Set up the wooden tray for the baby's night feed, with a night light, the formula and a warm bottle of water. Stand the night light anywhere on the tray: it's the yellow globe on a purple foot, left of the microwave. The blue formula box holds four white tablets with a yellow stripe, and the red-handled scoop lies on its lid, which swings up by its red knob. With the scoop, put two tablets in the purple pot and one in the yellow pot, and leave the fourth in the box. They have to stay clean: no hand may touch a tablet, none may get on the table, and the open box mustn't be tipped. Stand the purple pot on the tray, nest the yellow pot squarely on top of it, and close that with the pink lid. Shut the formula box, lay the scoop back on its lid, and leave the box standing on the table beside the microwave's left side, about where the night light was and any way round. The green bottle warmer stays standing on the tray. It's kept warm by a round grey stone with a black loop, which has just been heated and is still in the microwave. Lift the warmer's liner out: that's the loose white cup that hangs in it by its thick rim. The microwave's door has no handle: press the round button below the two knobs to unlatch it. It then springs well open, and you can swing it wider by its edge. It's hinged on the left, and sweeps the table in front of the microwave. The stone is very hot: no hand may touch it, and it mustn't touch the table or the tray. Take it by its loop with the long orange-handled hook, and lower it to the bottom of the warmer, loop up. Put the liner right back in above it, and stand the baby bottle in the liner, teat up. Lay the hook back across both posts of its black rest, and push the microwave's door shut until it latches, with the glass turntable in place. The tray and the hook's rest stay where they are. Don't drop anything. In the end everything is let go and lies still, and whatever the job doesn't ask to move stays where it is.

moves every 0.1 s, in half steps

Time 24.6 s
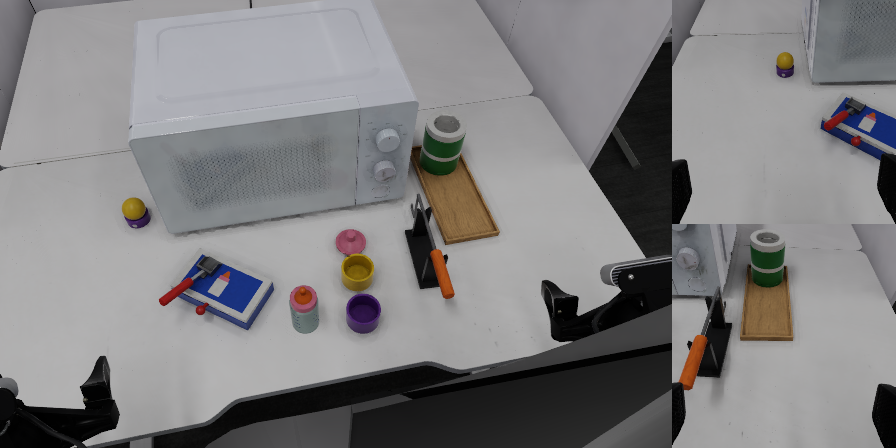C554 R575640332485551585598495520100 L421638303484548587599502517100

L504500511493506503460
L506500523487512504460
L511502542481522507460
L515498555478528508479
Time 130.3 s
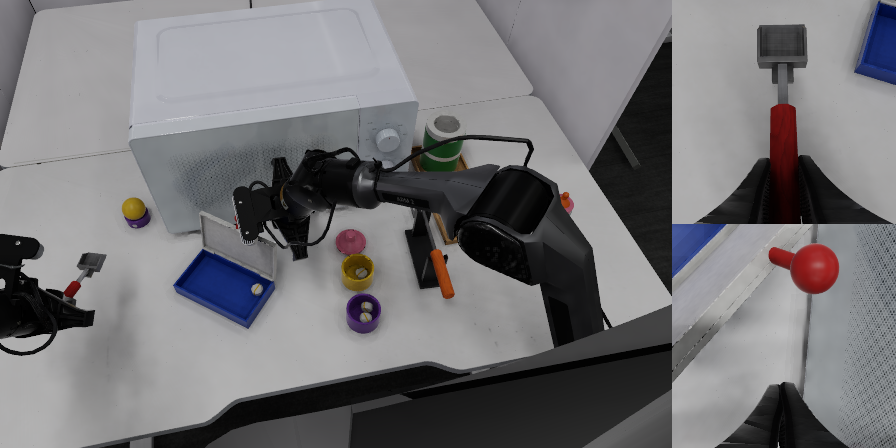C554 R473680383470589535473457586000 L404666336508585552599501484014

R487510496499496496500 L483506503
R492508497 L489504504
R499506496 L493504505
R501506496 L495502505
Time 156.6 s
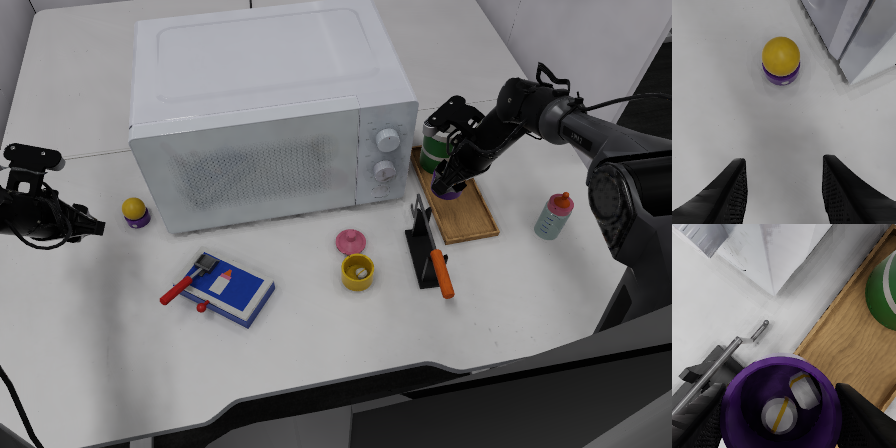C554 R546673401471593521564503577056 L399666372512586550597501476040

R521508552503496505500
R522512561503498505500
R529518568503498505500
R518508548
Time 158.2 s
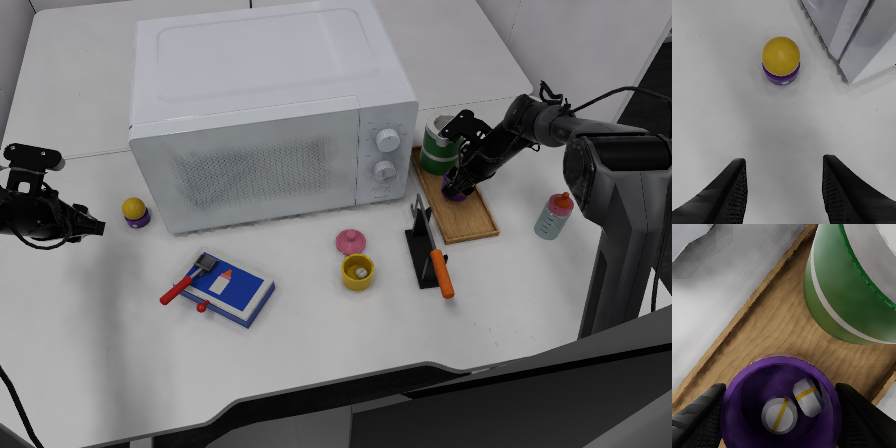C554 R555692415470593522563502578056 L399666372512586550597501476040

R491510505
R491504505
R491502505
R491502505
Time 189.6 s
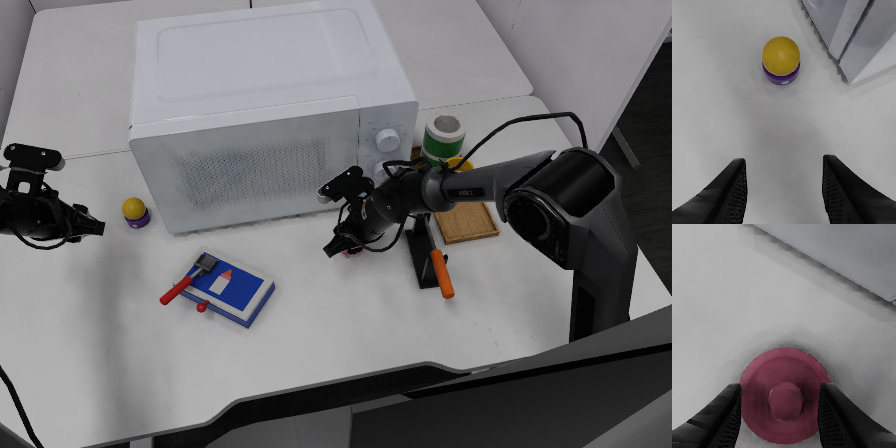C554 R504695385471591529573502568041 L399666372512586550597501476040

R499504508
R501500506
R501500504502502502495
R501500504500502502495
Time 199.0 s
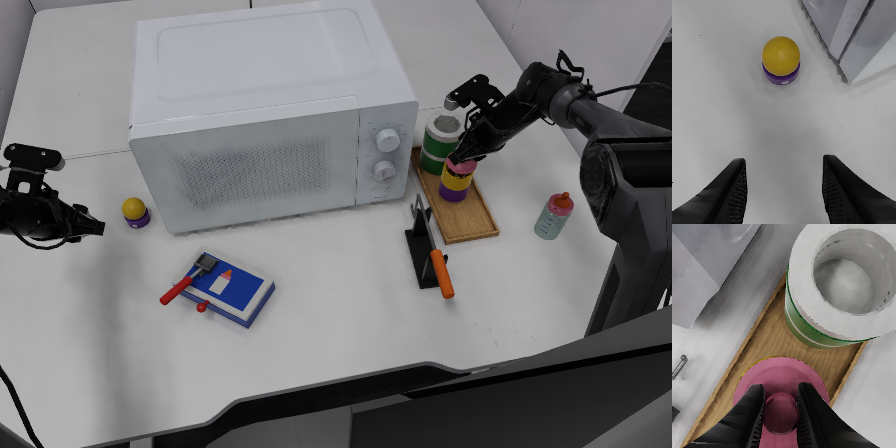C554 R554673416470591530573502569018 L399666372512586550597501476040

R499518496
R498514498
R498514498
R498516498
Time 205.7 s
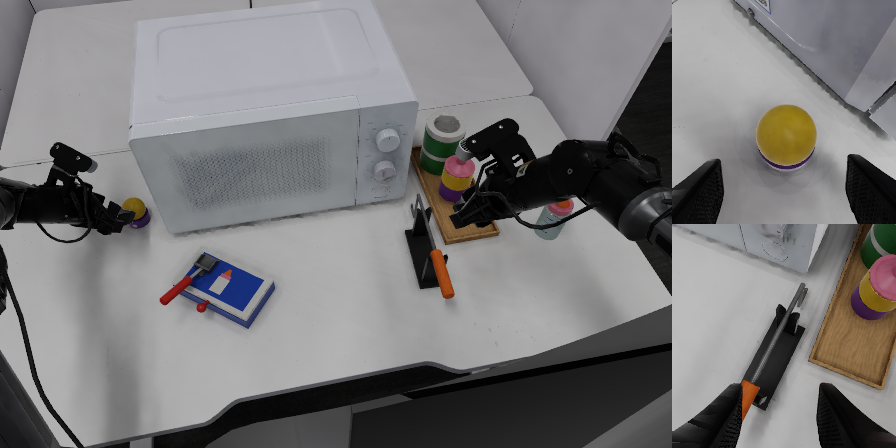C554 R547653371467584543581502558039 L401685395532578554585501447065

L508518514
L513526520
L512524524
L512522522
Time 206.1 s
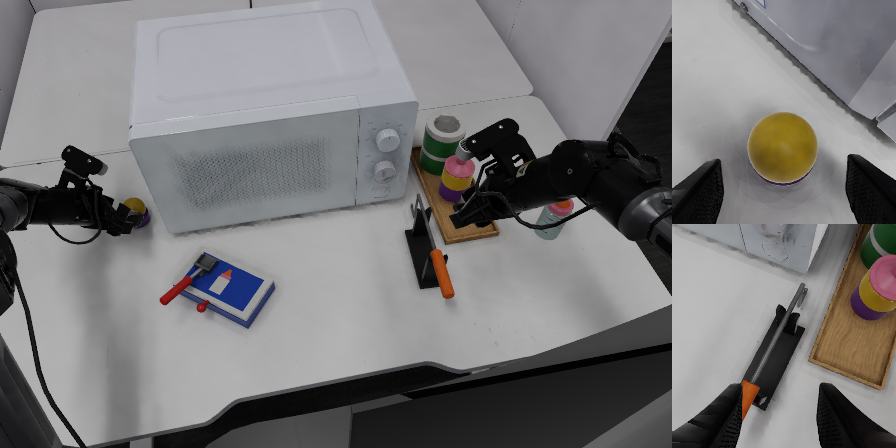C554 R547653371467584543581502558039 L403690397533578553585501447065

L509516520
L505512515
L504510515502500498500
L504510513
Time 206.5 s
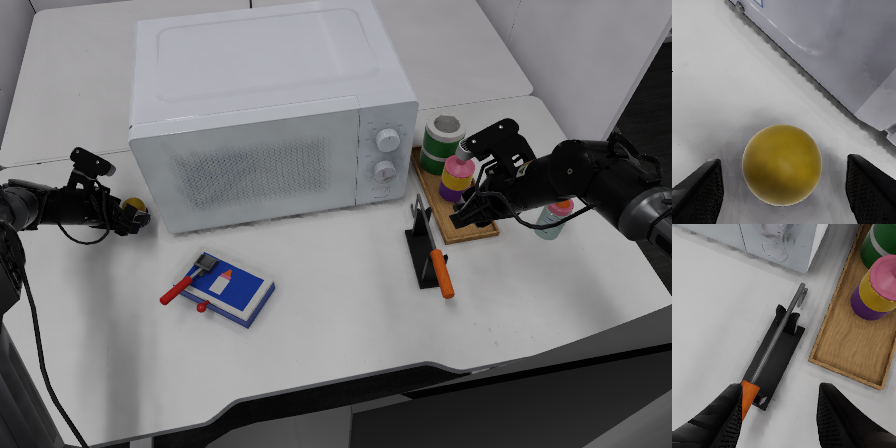C554 R547653371467584543581502558039 L405693399533578553585500447065

L504508513
L506508513
L504504511
L501500506
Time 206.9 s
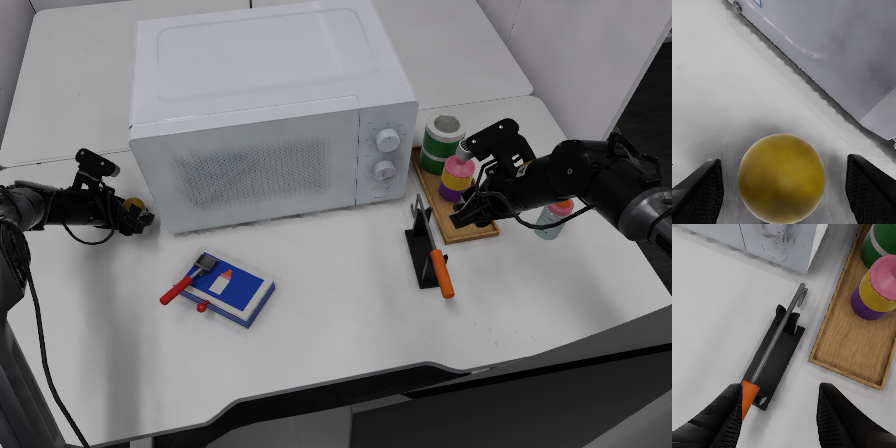C554 R547653371467584543581502558039 L406695401533578554585500447065

L499498504
L497496504502500500495
L497496504502500500495
L497496504502500500492
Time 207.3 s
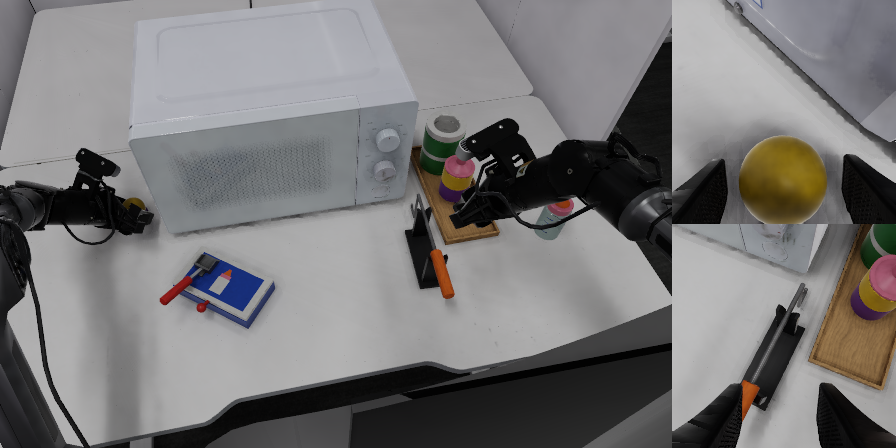C554 R547653371467584543581502558039 L406695401533577554585500447060

L498498502500500500492
L498498502500500500492
L498498502500500500492
L498498502500500502492
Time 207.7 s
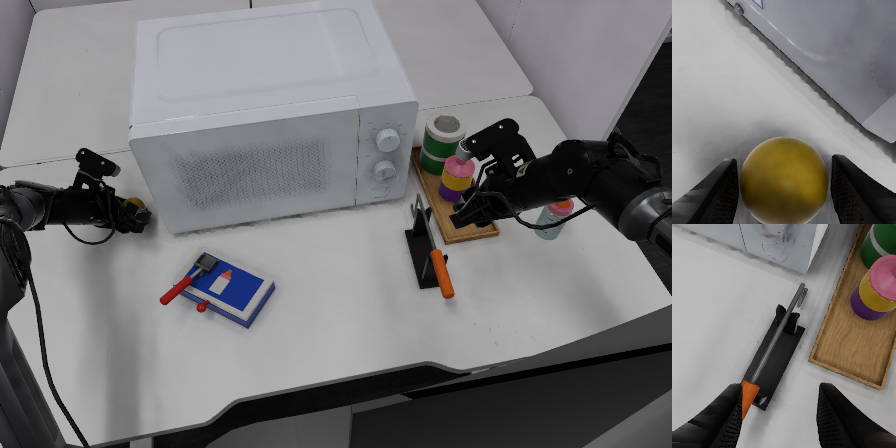C554 R547653371467584543581502558039 L406695401533577554585501447048

L496496501502500502492
L498498502500500502492
L498498500500500500492
L498498500500500500492
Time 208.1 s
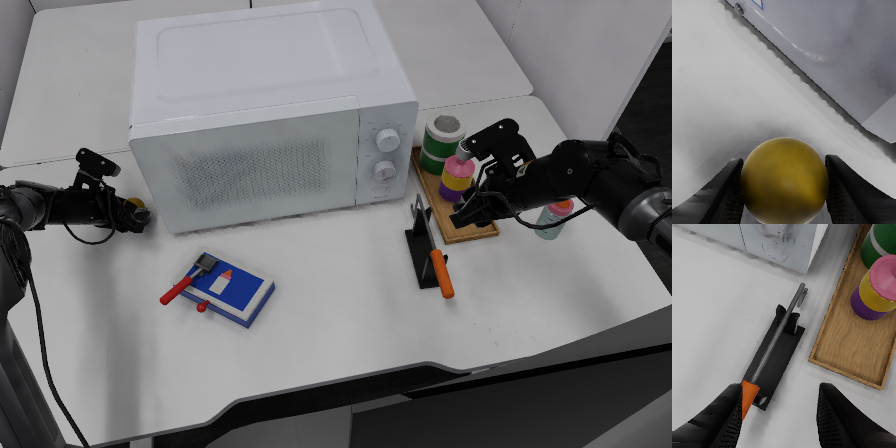C554 R547653371467584543581502558039 L406695401533577554585501447042

L498496500500500500495
L498498502500500500495
L498498502500500500506
L496498501
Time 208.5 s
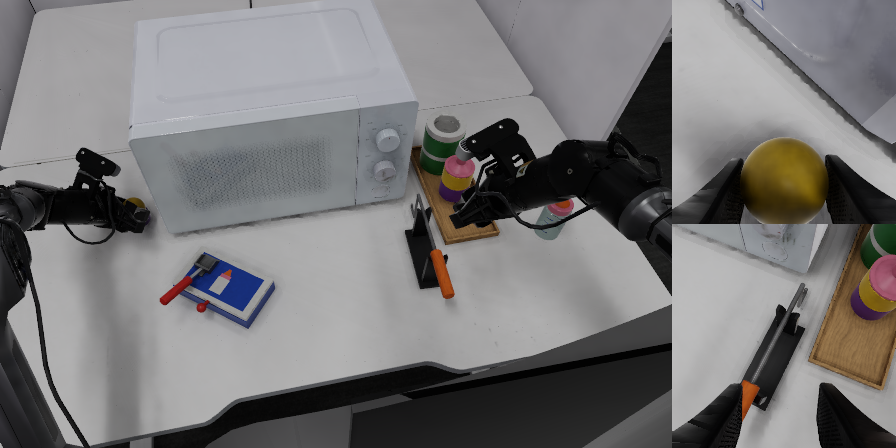C554 R547653371467584543581502558039 L406695401533577554585501447042

L496498501
L498498500
L498498500
L498498500
L498498500
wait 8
L500486486
L504476474
L512450441
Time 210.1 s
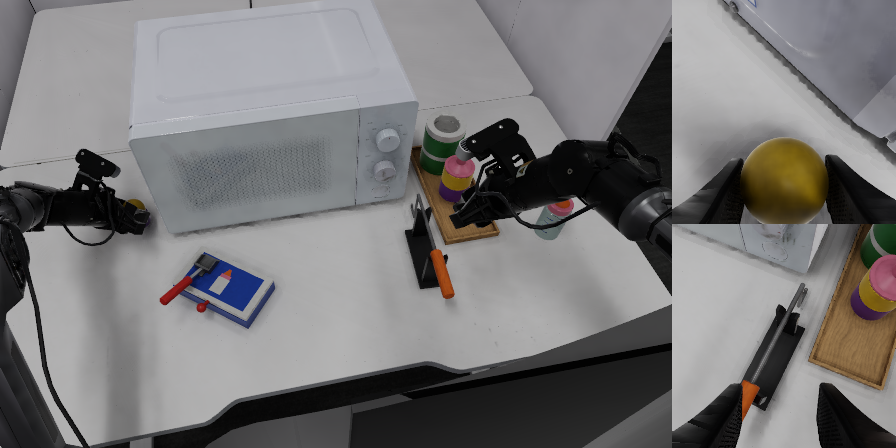C554 R547653371467584543581502558039 L406693399533578553585500447042

L518426418
L529412404
L540412399502504500500
L559438419502508500500
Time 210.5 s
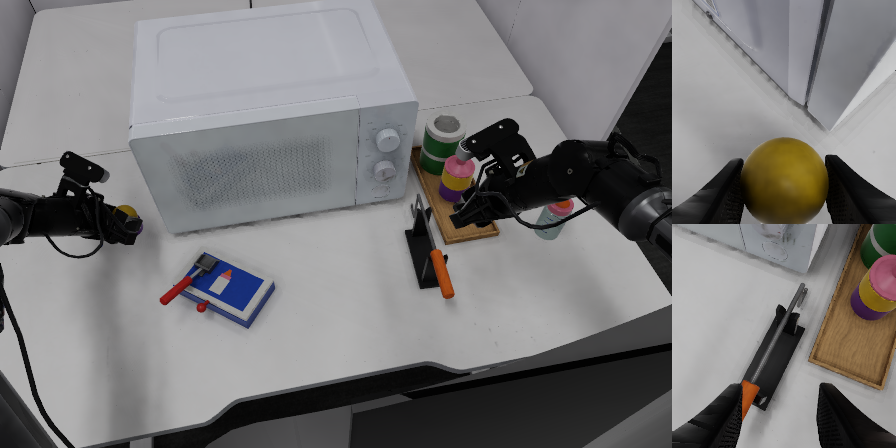C554 R547653371467584543581502558039 L410680384532577554585501447042

L575462440500512500500
L585478456500512498500
L566486473500510498500
L563488478500508500500
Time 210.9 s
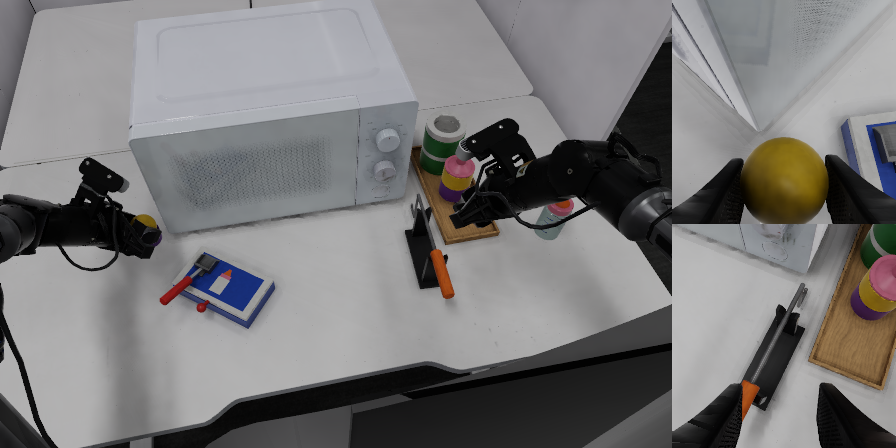C554 R547653371467584543581502558039 L422676377536578551581501441042

L569486479502506498500
L584486474502508498500
L565490479500506498500
L564490485500506498500
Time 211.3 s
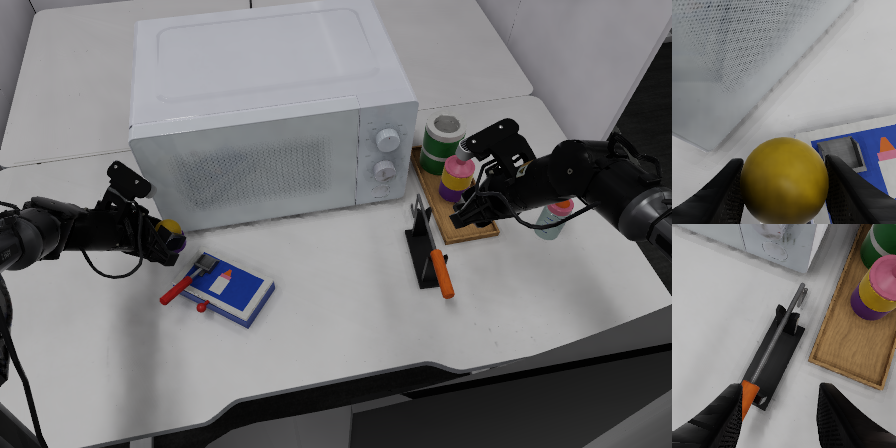C554 R547653371467584543581502558039 L434675373539578549577501437042

L569490486500506498500
L584492482502508498500
L563494487
L564498493502506498500
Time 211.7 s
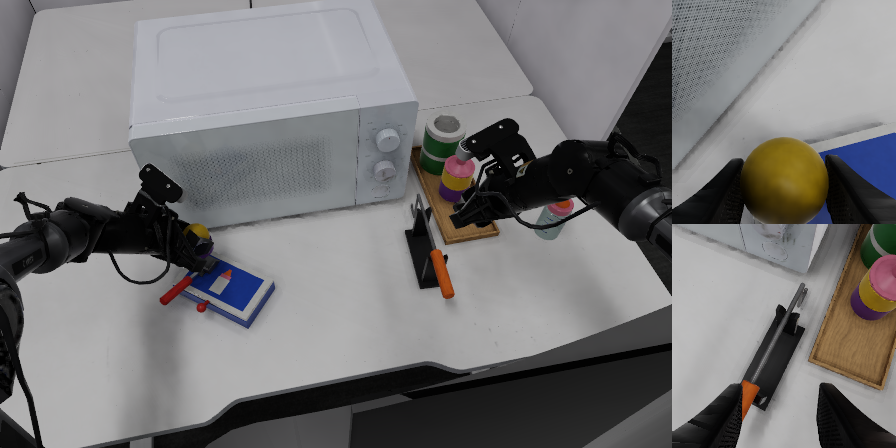C554 R547653371467584543581502558039 L445674371542578546573501432042

L571498500500506498500
L585500501500508498500
L564500503
L563506511502506500500
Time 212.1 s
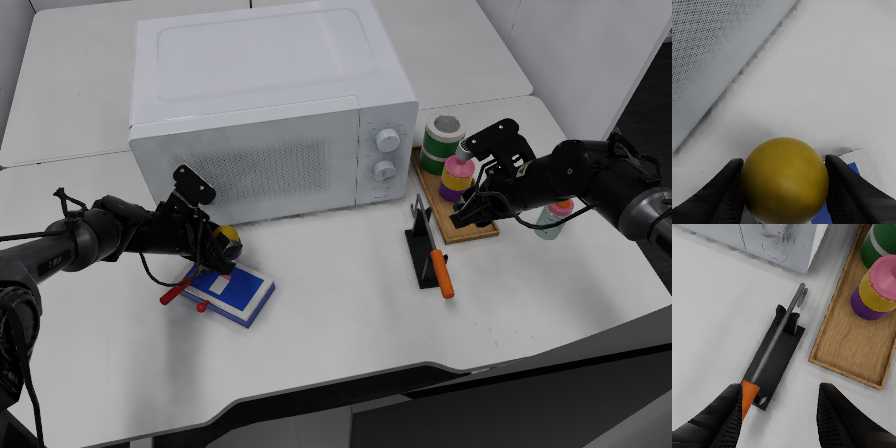C554 R547653371467584543581502558039 L457674370545578544569500428042

L568510520502506498500
L581512524502508498500
L562508519500506498500
L561508521500506498500
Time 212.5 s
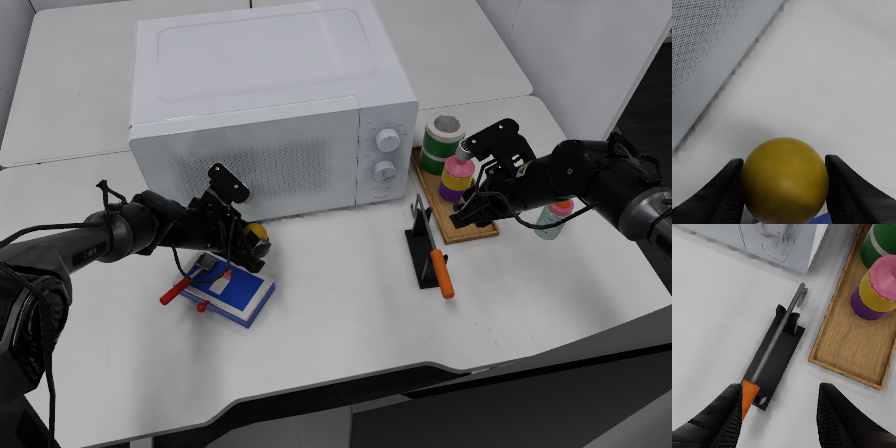C554 R547653371467584543581502558039 L469677373548578541565500424042

L567512526500506498500
L578516530502510500500
L557514520502508500500
L548528516502506500500
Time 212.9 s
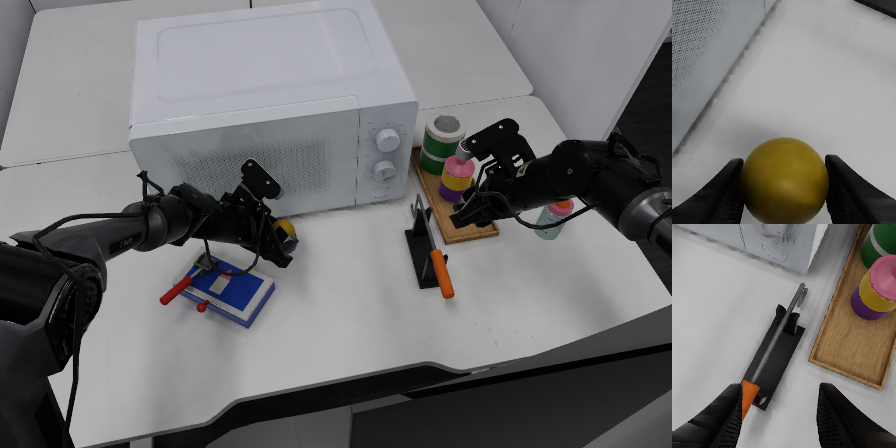C554 R547653371467584543581502558039 L480680376550577538561499421042

L540542517502504500500
L538542517
L526540513
L515534509
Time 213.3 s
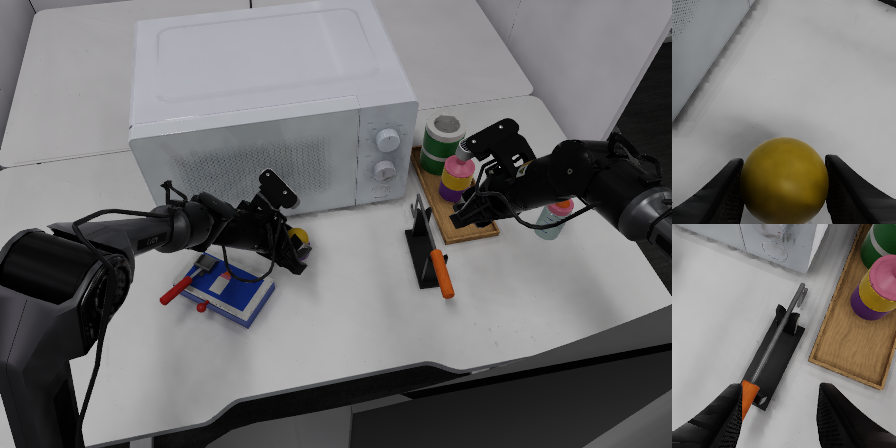C554 R547653371467584543581502558039 L484687378551578537560499420042

L507530507
L503526505
L502518500
L502518498
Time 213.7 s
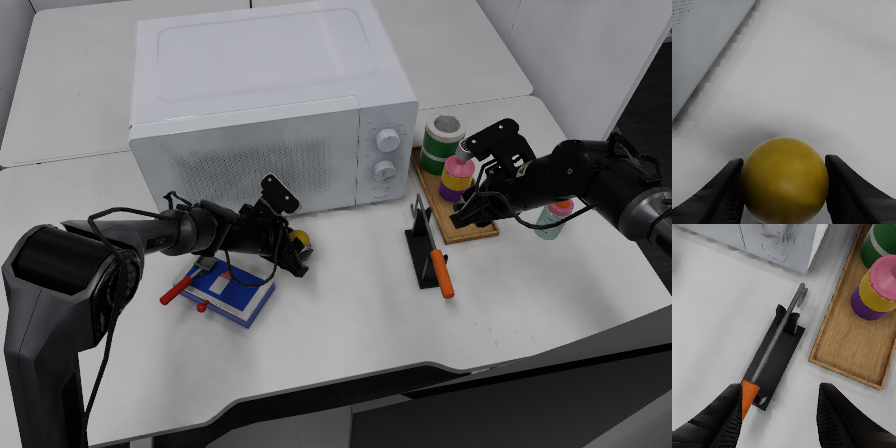C554 R547653371467584543581502558039 L485691380551577539561501420042

L503520496
L503522496
L501522494
L501522494
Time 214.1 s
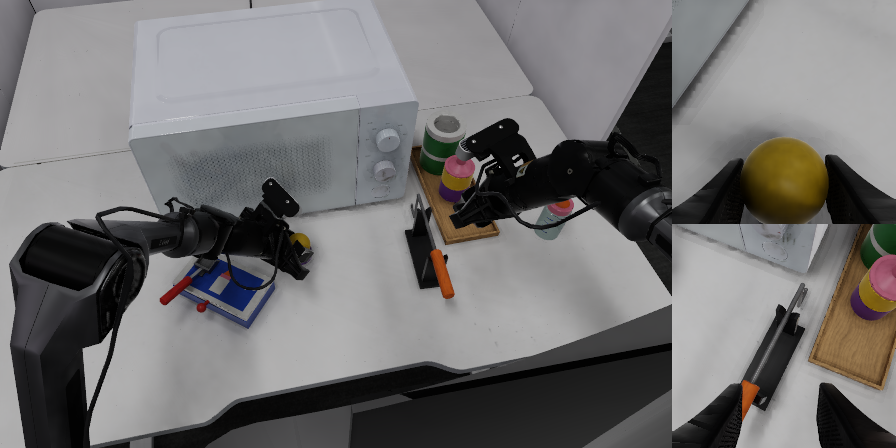C554 R547653371467584543581502558039 L485693380551577539561501420042

L501518494
L501512494
L501508494
L501506494
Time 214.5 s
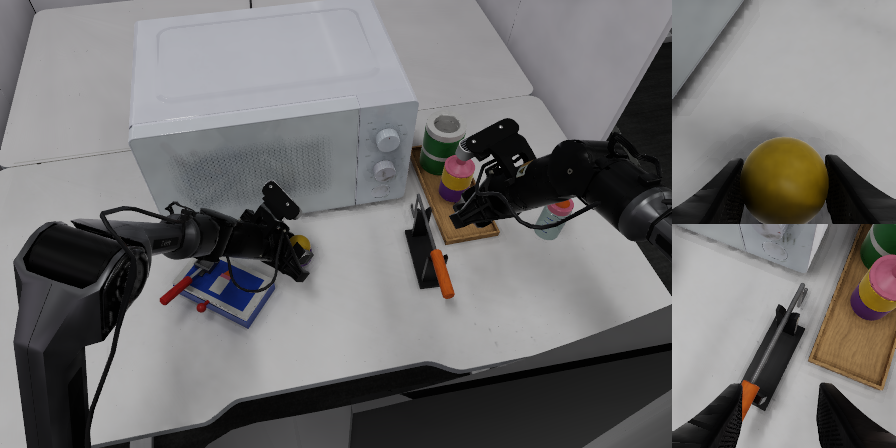C554 R547653371467584543581502558039 L485695380551577539561501420042

L501506494
L501506494
L501506494
L501506494
L501506494
L501506494
L501506494
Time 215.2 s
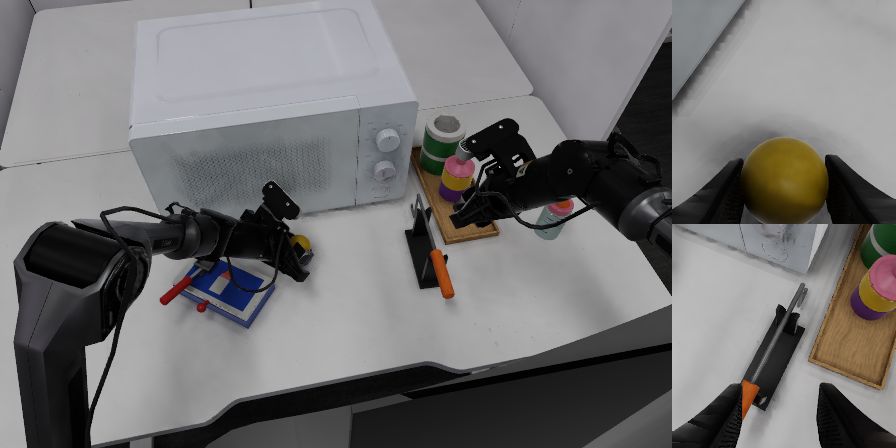C554 R547653371467584543581502558039 L485695380550577539561501421042

L501506494
L501506494
L501506494
L501506494
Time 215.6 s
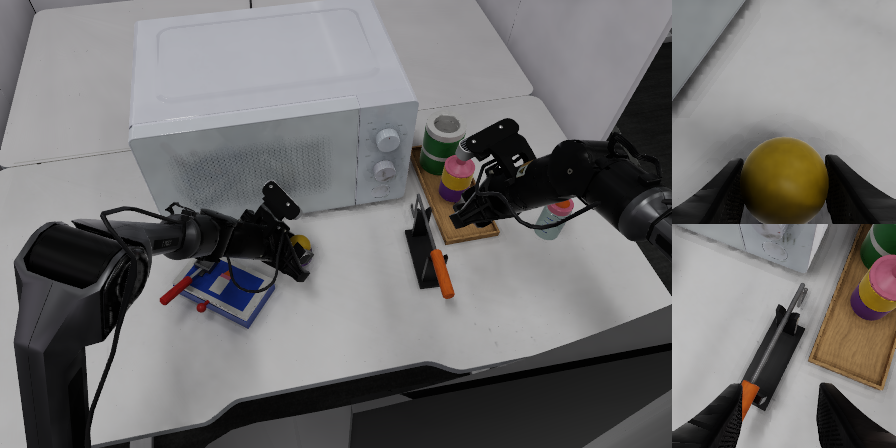C554 R547653371467584543581502558039 L485695380550577540561501421042

L501506494
L501504494
L501506494
L501506494
L501504494
L501506494
L501506494
L501506494
L501506494
L501506494
L501504494
L501504494498502502524
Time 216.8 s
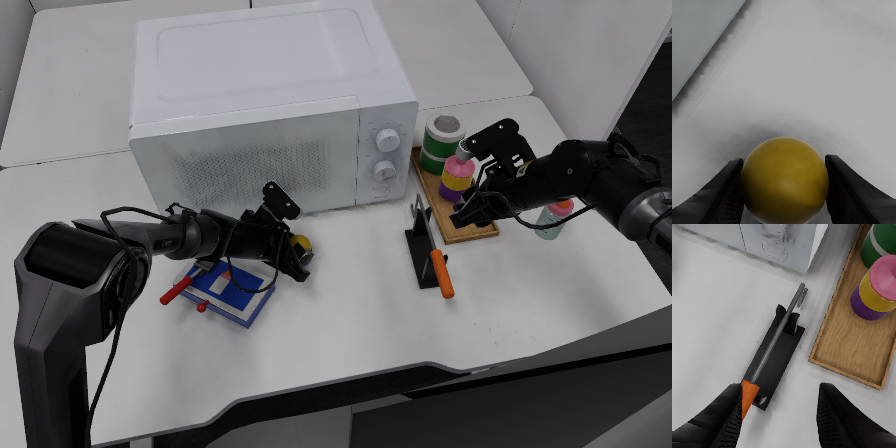C554 R547653371467584543581502558039 L485695380550577540561501421047

L501504494498502502524
L499504496500502500514
hold
hold
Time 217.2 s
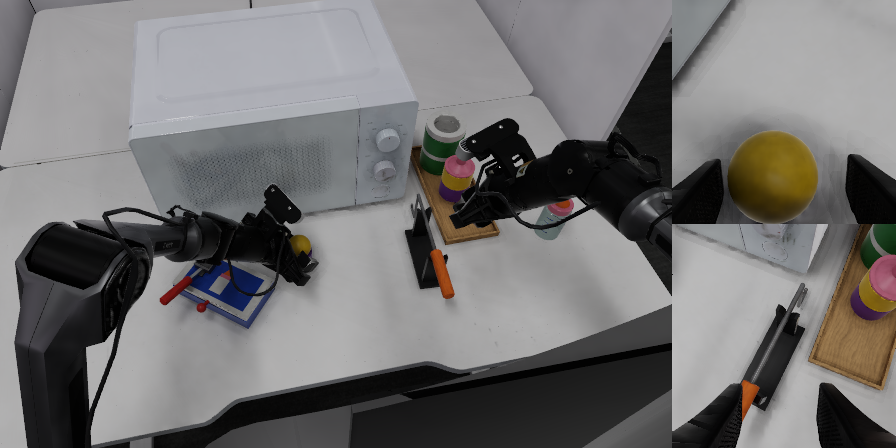C554 R547653371467584543581502558039 L485696379550577539560501420065

L497498504
L497498504
L497498504
L497498504
L497498504
L497498504
L497498504
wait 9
L493486495
L482472487
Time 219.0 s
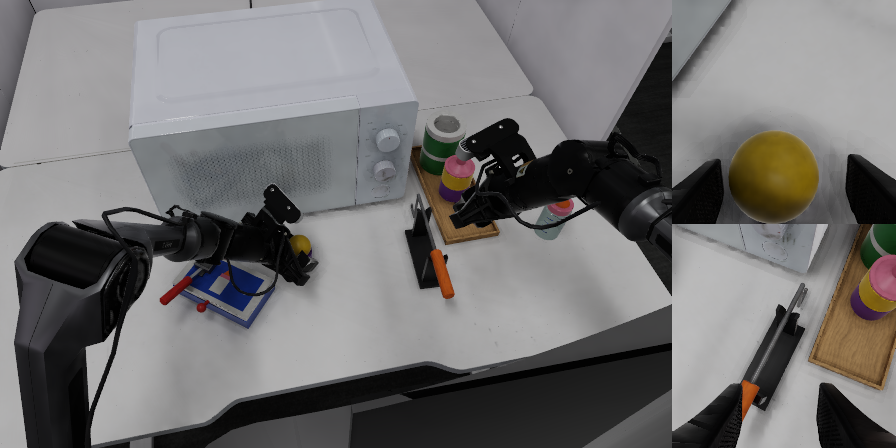C554 R547653371467584543581502558039 L485695379551577539560501420065

L464448471498494502500
L451430457496486501500
L454440460492472501535
L463460467488462498535
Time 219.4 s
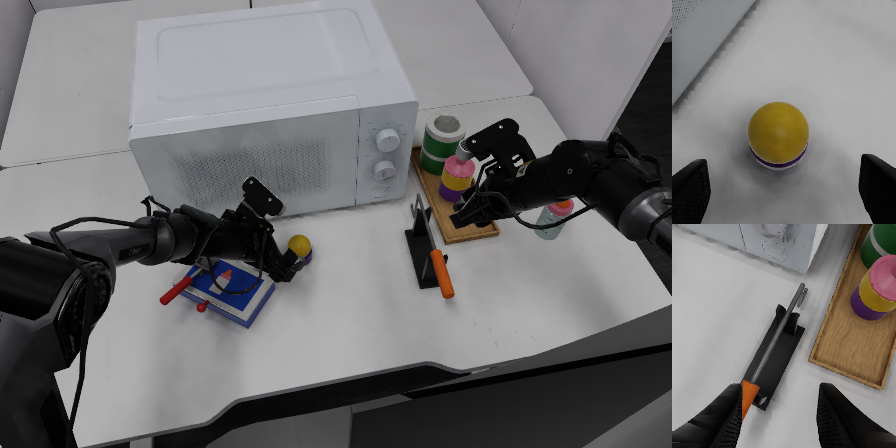C554 R547653371467584543581502558039 L478685373548578541567497426088

L469480478488454500520
L474490483487450502500
L480492486489450502500
L482490489492450501500
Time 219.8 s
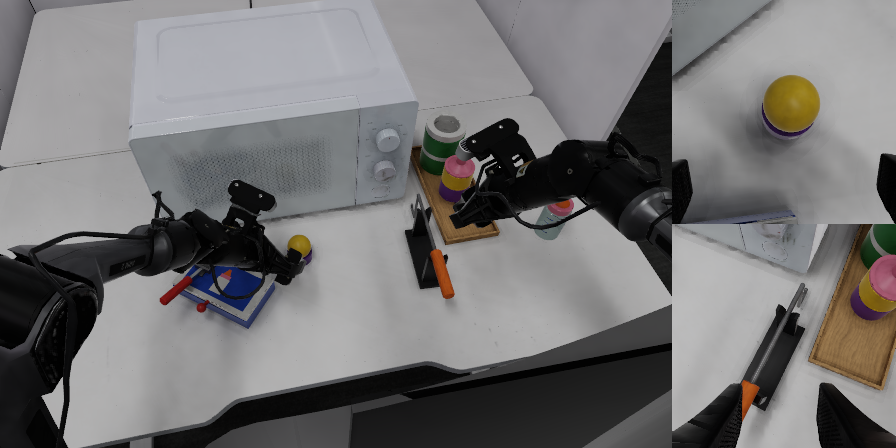C554 R547653371467584543581502558039 L474684370536582544584491447100

L482488489492450499500
L483488491494450499500
L485486491494452499500
L487484492494452499500
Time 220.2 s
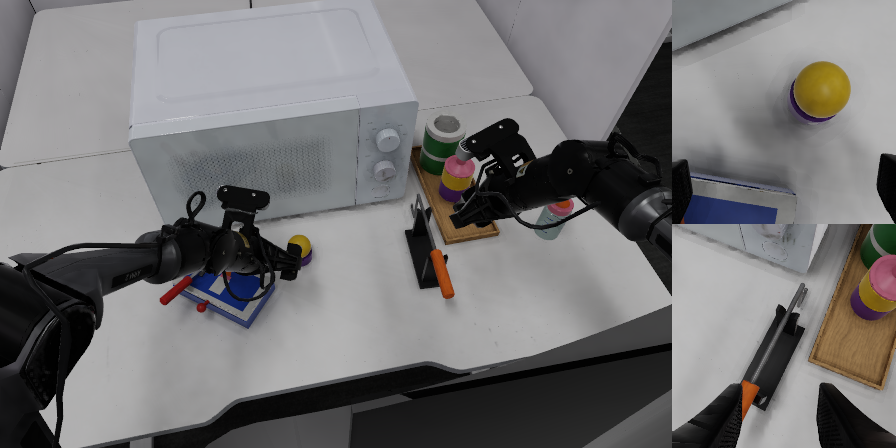C554 R547653371467584543581502558039 L470684368522586546596490473100

L488484490492452497500
L492482490492452497500
L493482491494452497500
L493480491494454497500
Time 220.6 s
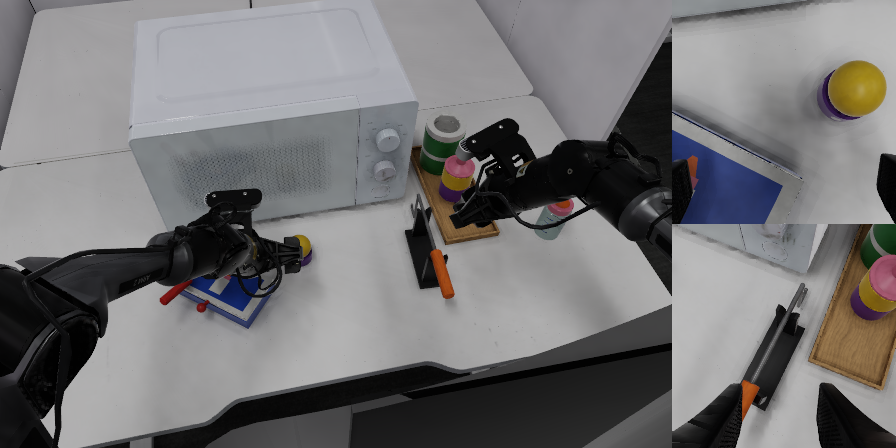C554 R547653371467584543581502558039 L467683365509589545599489502100

L493482491494454497500
L493482491492454497500
L494484489492454497500
L492488488490454496500
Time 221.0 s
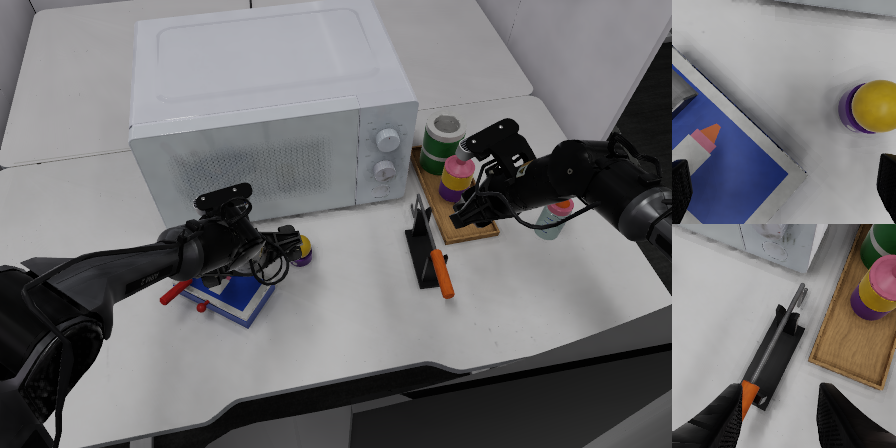C554 R547653371467584543581502558039 L465680363498591541595489529100

L492494486490456498500
L493496484488456498500
L495496483489454496500
L495496483489452496500
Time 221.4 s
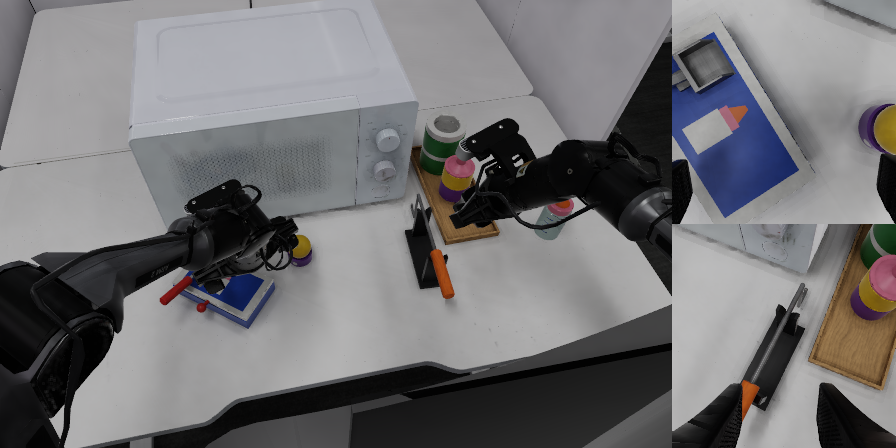C554 R547653371467584543581502558039 L462679361489593534584491553100

L495496483489452496500
L493496481486452498500
L493498481486454498500
L493498481488454498500
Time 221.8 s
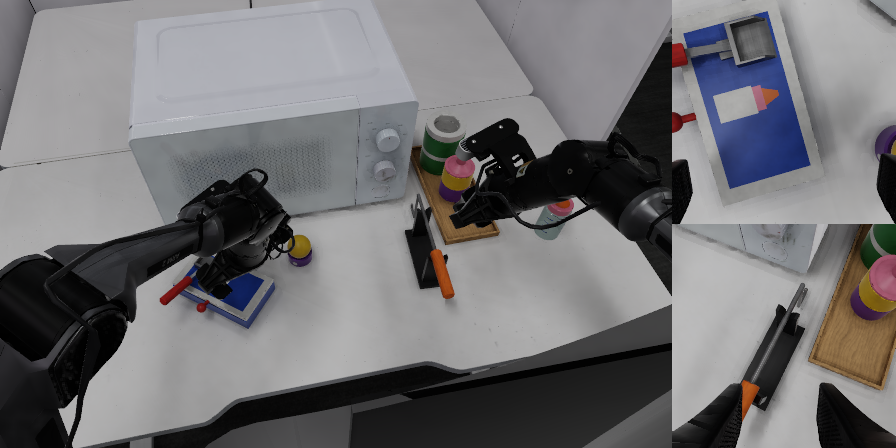C554 R547653371467584543581502558039 L461678358482596523567495574100

L490512486490458496500
L487522492492464497500
L487528496492472499500
L492526499496482499500
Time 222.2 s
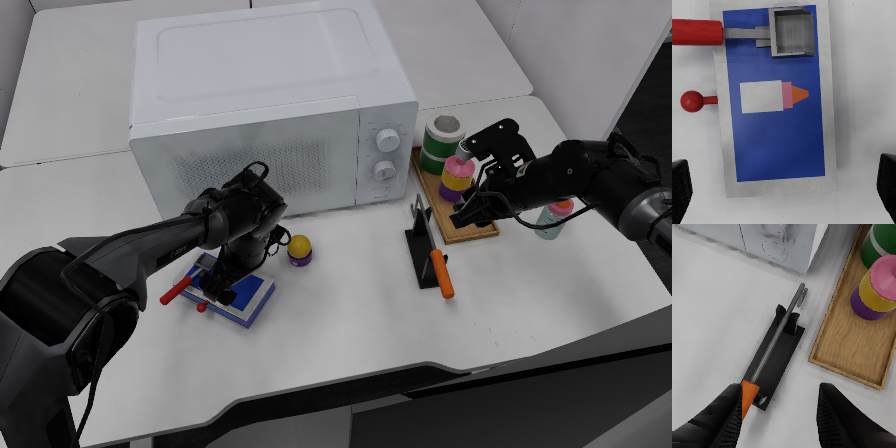C554 R547653371467584543581502558039 L459682356479597514552499586100

L496522499498490500500
L498518502
L497520504
L497522504
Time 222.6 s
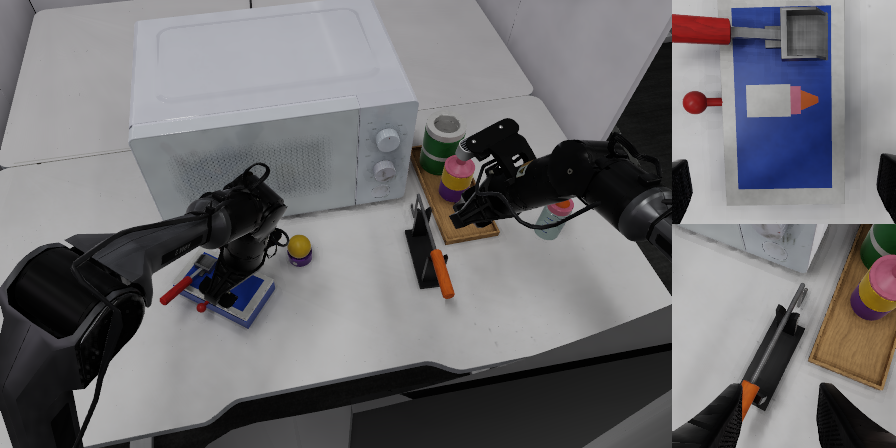C554 R547653371467584543581502558039 L458684356478597512549501587100

L499522504
L499516504
L501512504
L502508502
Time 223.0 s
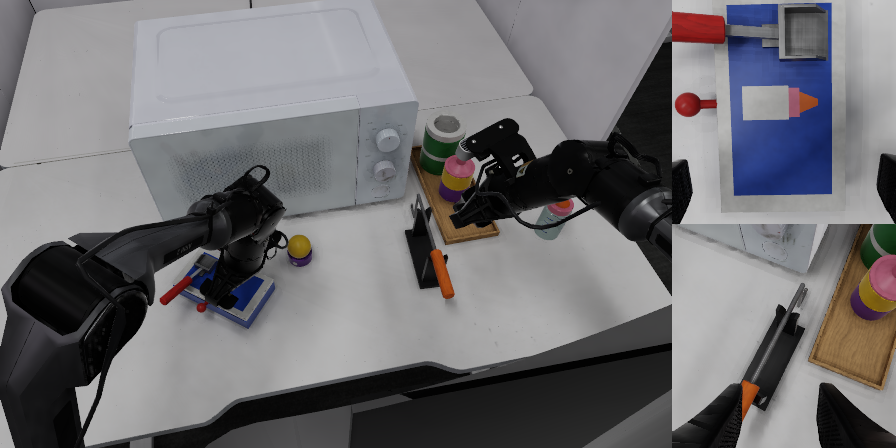C554 R547653371467584543581502558039 L458686356478597512548500587100

L500508502
L500506502
L500506502
L502506502
L502506500
L502506500
L502506502
L502506502
L502506502
L502506502
L502506502
L500506500
L500504500
hold
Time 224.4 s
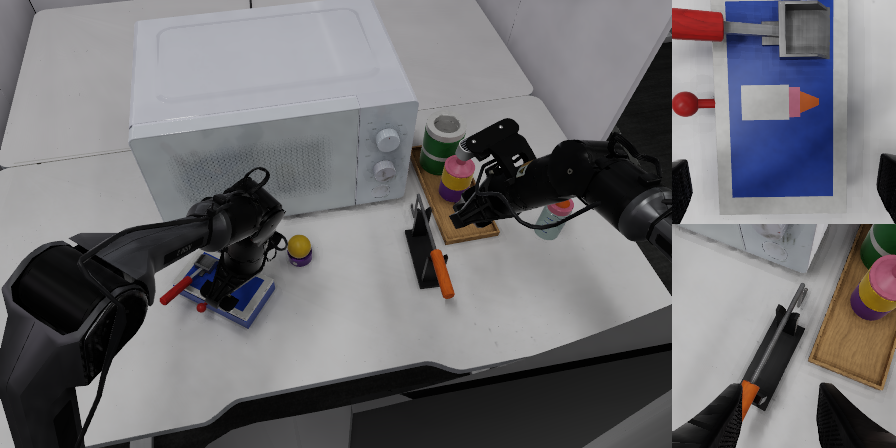C554 R547653371467584543581502558039 L458686356479597513548499588100

hold
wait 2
L495514503
L493528505
L489540504
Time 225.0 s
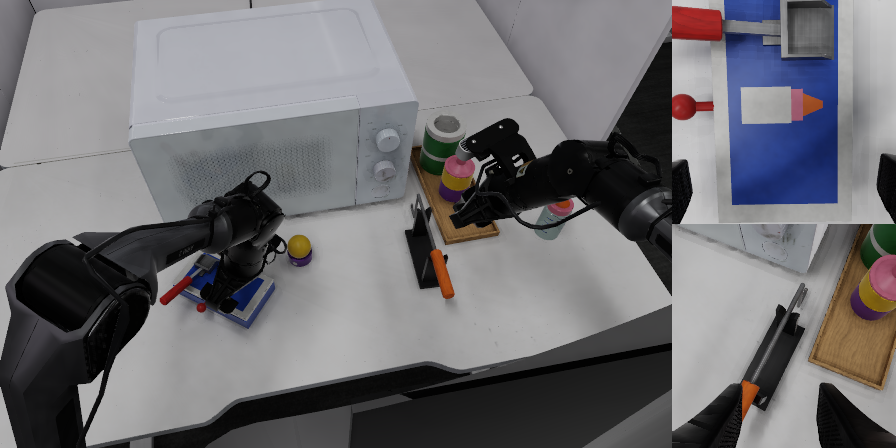C554 R547653371467584543581502558039 L457689356478597512548500587100

L489542506
L489536506
L491530507
L493522505
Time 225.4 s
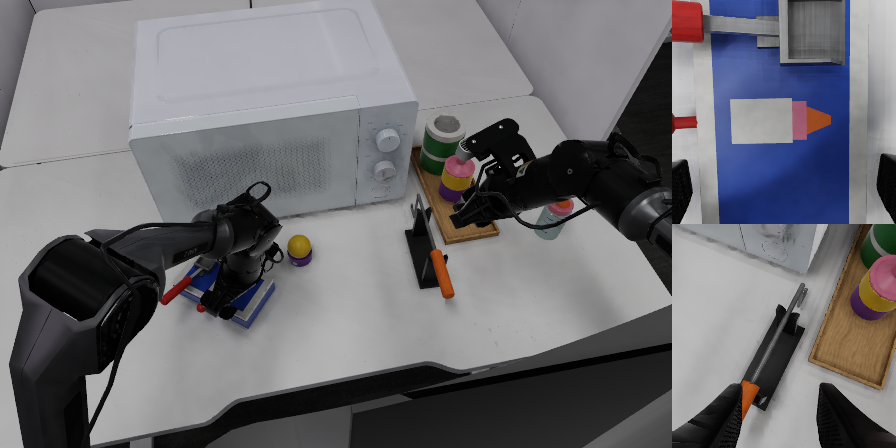C554 R547653371467584543581502558039 L456695357479597513549499587100

L493518505
L493516505
L493518503
L493518503
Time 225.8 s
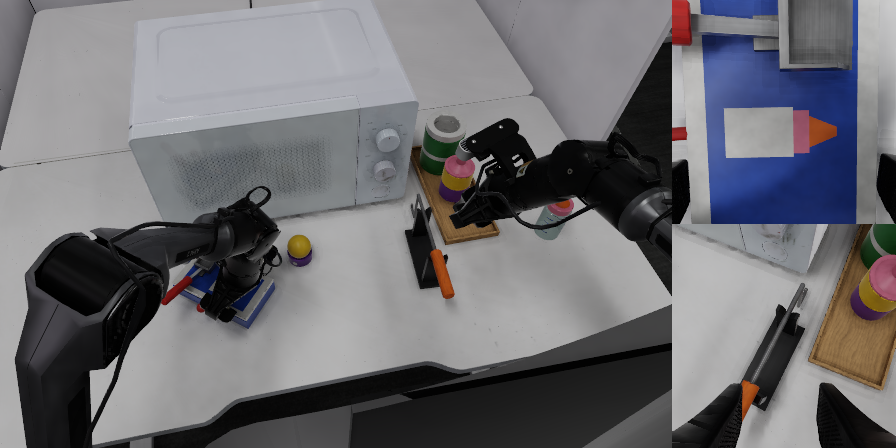C554 R547653371467584543581502558039 L455698357479597513549499587100

L493516503
L495510503
L498504502
L498502502500500500494
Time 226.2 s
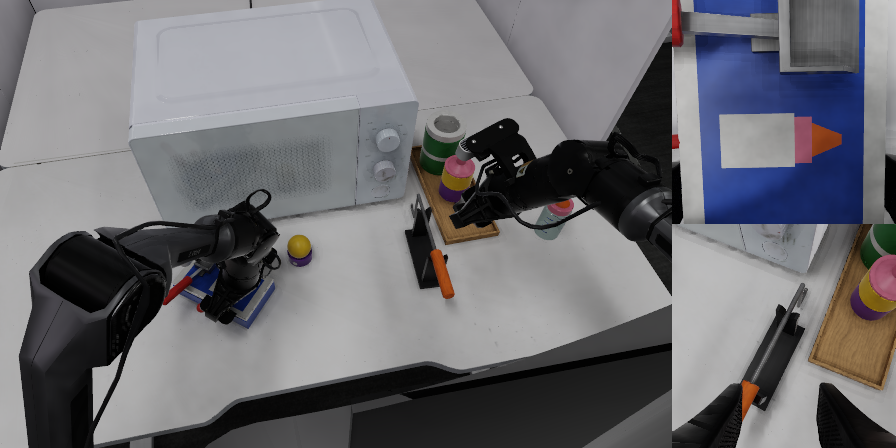C554 R547653371467584543581502558039 L455700357479597513549499587098

L498500502500500500494
L498500502500500500488
L498500502500500500488
L498500502500500500488
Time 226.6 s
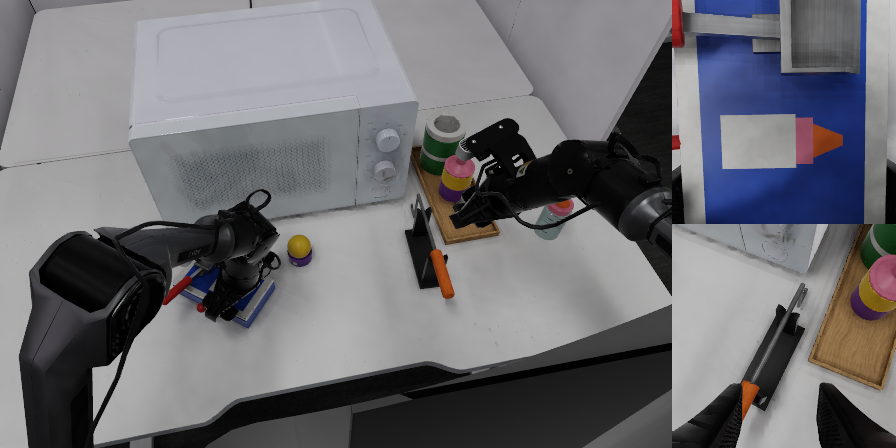C554 R547653371467584543581502558039 L455700357479597513548499587086

L498500502500502500488
L498500502500500500494
L498500500500500500494
L498500500500500500494
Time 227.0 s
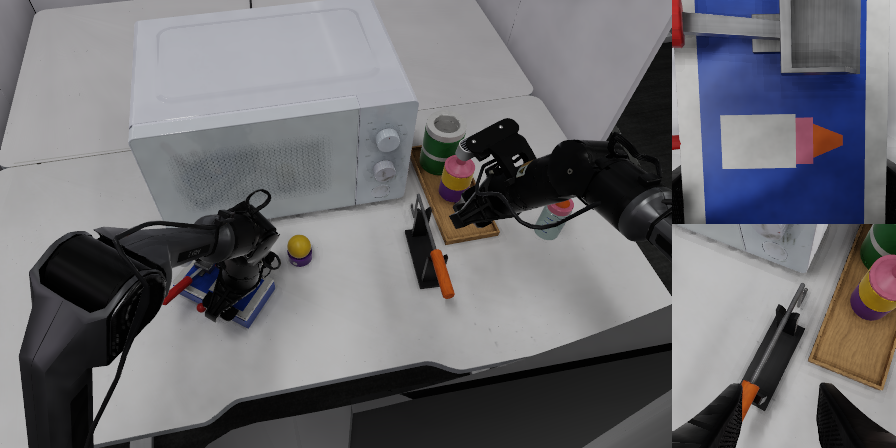C554 R547653371467584543581502558039 L455700357479597513548499587086

L498500500500500500504
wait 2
L498482500
L496466499
L486428498502506500500
L474392496502510500500
L448396495504522503500
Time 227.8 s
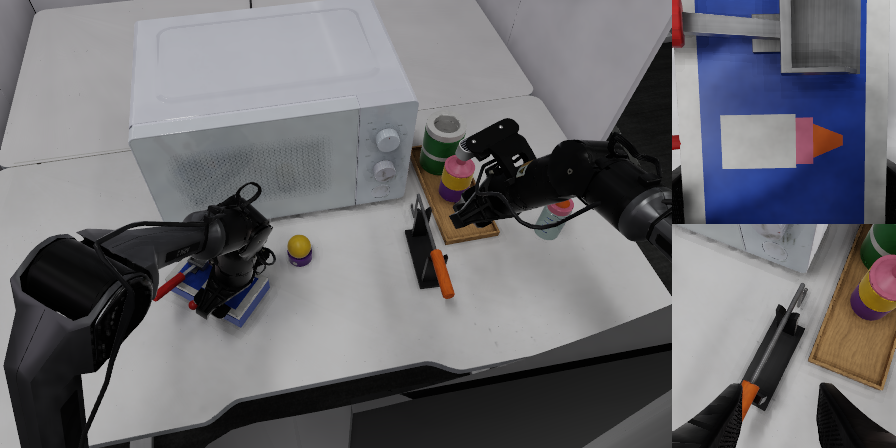C554 R547653371467584543581502558039 L453696356479597511550501587086

L429418498506532503500
L435446499506532503500
L431460500508536501500
L430462508512540500500
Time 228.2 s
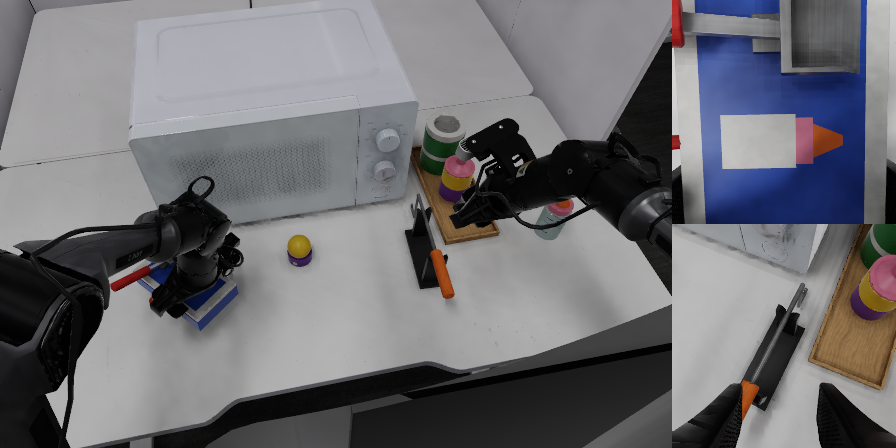C554 R547653371467584543581502558039 L439689351480597511564505577086

L442462516514538500500
L438462518516538501500
L432460517516540501500
L442460518516538501500
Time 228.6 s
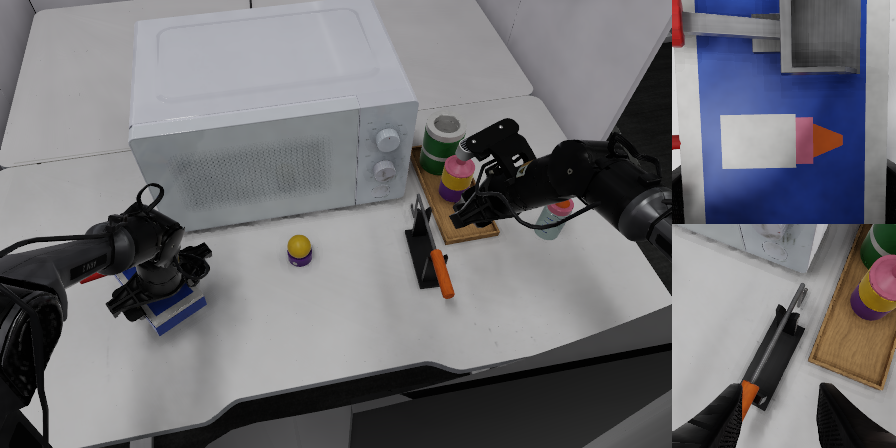C554 R547653371467584543581502558039 L427689350483597515578504563086

L438462520516538503500
L434462519516540501500
L448462521516536499500
L440462530518538499500
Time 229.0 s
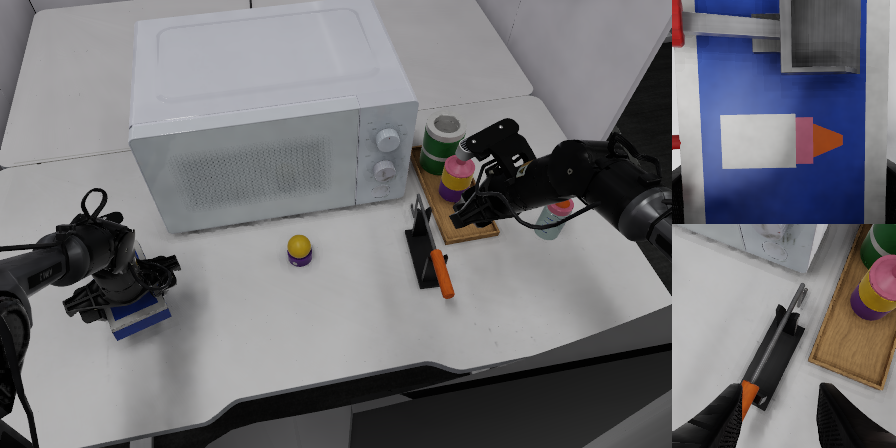C554 R547653371467584543581502558039 L416688348486598517588504547086

L434460541518542499500
L452460544520536501500
L451458562522538502500
L445458582524540502500
